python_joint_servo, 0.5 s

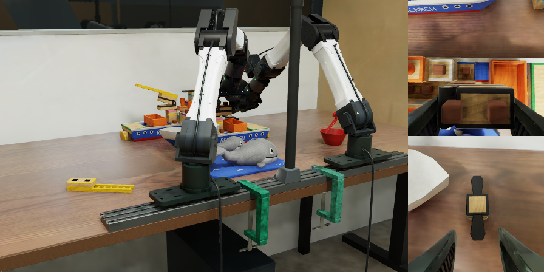R joints 2 125 85 -6 -3 -2, 568 -222 80, 70 7 -71, 10 -100 0, 43. L joints -44 129 113 -51 -19 -37, 423 -66 120, 48 0 -88, -3 -100 -2, 63. Camera -784 651 379, 86 -46 -24, -47 -88 0
right.servo_j([0.028, 2.184, 1.487, -0.096, -0.049, -0.035])
right.gripper.move(0.043)
left.servo_j([-0.767, 2.253, 1.964, -0.895, -0.328, -0.650])
left.gripper.move(0.063)

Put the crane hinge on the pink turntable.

right.servo_j([0.028, 2.258, 1.546, -0.075, -0.048, -0.025])
right.gripper.move(0.042)
left.servo_j([-0.764, 2.221, 1.865, -0.811, -0.313, -0.654])
left.gripper.move(0.051)
